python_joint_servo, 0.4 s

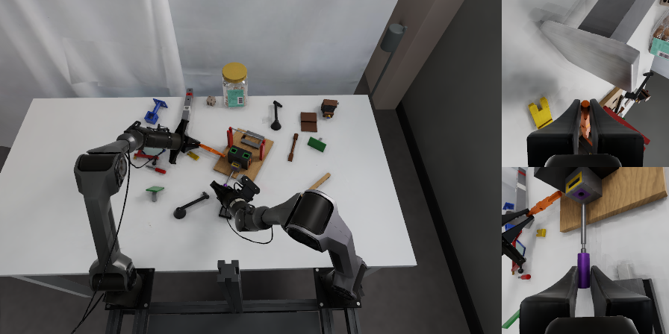R joints 45 115 -48 57 -31 36, 295 39 37, 70 37 -62, -31 -62 -72, 13. L joints 8 131 -82 -71 47 3, 485 152 36, 34 -68 -65, 63 -35 70, 9. Camera -142 -38 951, 50 -1 -87, -1 -100 1
right.servo_j([0.780, 2.016, -0.834, 0.988, -0.540, 0.622])
right.gripper.move(0.013)
left.servo_j([0.137, 2.289, -1.430, -1.240, 0.819, 0.047])
left.gripper.move(0.009)

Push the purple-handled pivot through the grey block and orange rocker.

right.servo_j([0.780, 2.016, -0.834, 0.988, -0.541, 0.620])
right.gripper.move(0.000)
left.servo_j([0.126, 2.305, -1.442, -1.284, 0.835, 0.044])
left.gripper.move(0.000)
